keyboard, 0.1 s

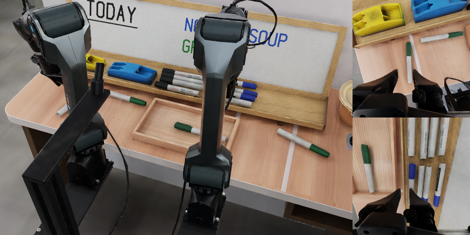R 139 685 847, 0 100 0, 33 0 95, 22. L -315 683 876, 12 97 22, 84 2 -54, 36. Camera 765, 0 68 73, 100 0 0

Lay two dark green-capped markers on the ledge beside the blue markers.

R> a8 r1 s11 z7
